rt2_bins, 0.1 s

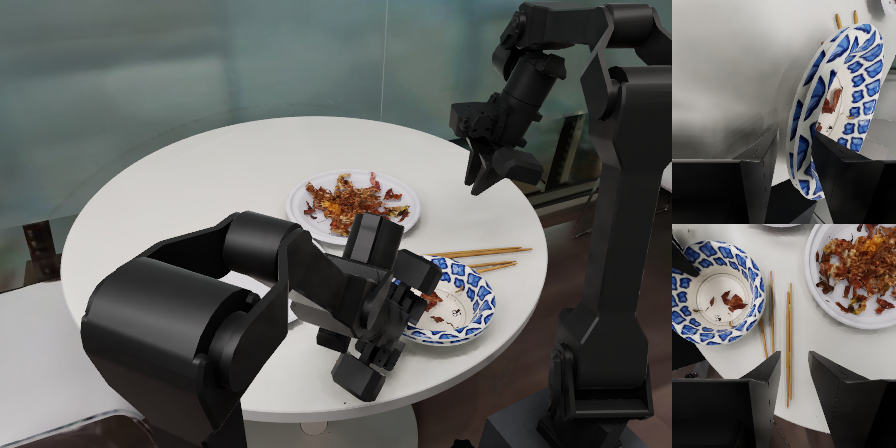R 336 -302 145, 11 31 -94, 95 -32 0, 25. L 214 -109 28, 25 -61 -75, 29 -69 66, 27. Camera -172 189 558, 72 -36 -59, -45 -90 0

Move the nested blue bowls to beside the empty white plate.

0 128 128 128 128 128 128 179 128 128 128 128 128 128 198
